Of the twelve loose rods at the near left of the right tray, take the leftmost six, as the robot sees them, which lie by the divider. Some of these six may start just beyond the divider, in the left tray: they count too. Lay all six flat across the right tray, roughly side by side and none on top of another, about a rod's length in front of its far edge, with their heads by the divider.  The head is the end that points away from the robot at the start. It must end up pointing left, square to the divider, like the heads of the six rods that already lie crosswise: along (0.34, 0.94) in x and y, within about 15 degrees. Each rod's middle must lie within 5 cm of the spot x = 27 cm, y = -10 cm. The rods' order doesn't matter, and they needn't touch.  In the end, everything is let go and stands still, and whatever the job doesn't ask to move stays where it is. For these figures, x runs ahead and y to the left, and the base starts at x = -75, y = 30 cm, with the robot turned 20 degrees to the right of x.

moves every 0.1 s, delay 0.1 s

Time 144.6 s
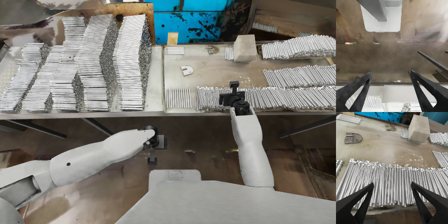C566 R590682360511563577598483501089e580649210 L480691284500600500400500499090e385616234 E500566

B518495501
B519495501
B519495500
B519495500
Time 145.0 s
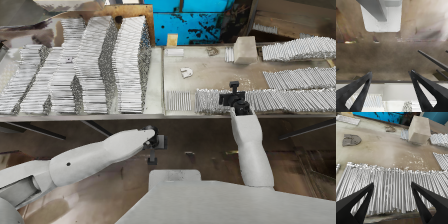C566 R590682360511563577598483501089e580649210 L480691284500600500400500499090e385616234 E500566

B519495501
B519495501
B519495501
B519495501
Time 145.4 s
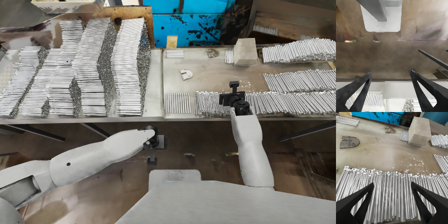C566 R590682360511563577598483501089e580649210 L480691284500600500400500499090e385616234 E500566

B519495500
B519495500
B519495501
B519495501
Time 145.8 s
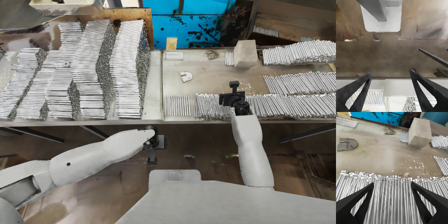C566 R590682360511563577598483501089e580649210 L480691284500600500400500499090e385616234 E500566

B519495501
B519495500
B519495500
B519495501
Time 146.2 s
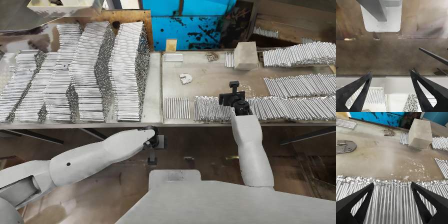C566 R590682360511563577598483501089e580649210 L480691284500600500400500499090e385616234 E500566

B519495501
B519495500
B519495500
B519495501
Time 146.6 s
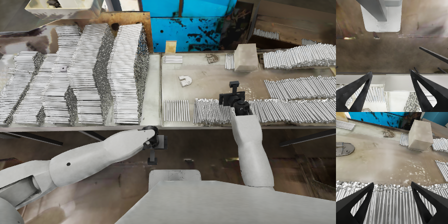C566 R590682360511563577598483501089e580649210 L480691284500600500400500499090e385616234 E500566

B519495501
B519495501
B519495501
B519495501
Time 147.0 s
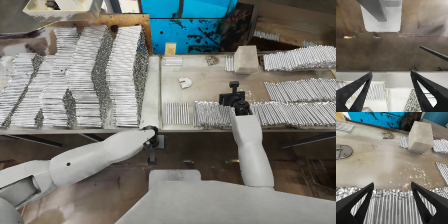C566 R590682360511563577598483501089e580649210 L480691284500600500400500499090e385616234 E500566

B519495500
B519495500
B519495501
B519495501
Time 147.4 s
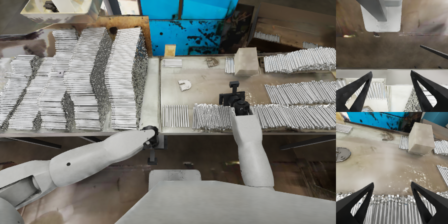C566 R590682360511563577598483501089e580649210 L480691284500600500400500499090e385616234 E500566

B518495500
B518495500
B518495501
B519495501
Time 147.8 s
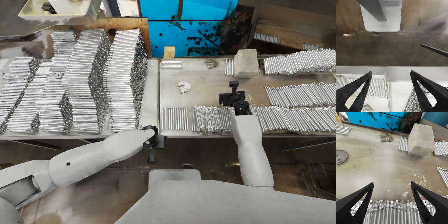C566 R590682360511563577598483501089e580649210 L480691284500600500400500499090e385616234 E500566

B519495501
B519495501
B519495500
B519495500
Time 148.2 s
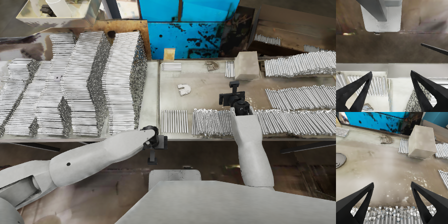C566 R590682360511563577598483501089e580649210 L480691284500600500400500499090e385616234 E500566

B519495501
B519495501
B519495500
B519495500
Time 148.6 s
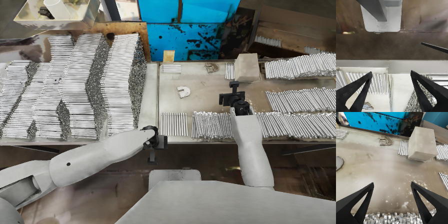C566 R590682360511563577598483501089e580649210 L480691284500600500400500499090e385616234 E500566

B519495501
B519495501
B519495501
B519495501
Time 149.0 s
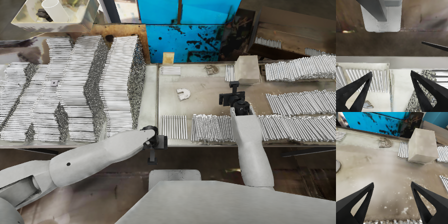C566 R590682360511563577598483501089e580649210 L480691284500600500400500499090e385616234 E500566

B519495501
B519495500
B519495501
B519495501
